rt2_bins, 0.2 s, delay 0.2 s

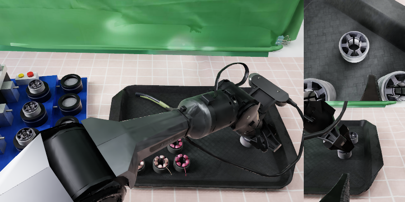R 174 -293 138, 95 2 -31, 3 -100 0, 100. L 366 -217 55, 36 -50 -78, -81 -58 0, 46. Camera 17 28 521, 68 -2 -73, 0 -100 2

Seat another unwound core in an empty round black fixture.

0 128 128 128 128 128 128 0 128 128 128 127 128 128 185
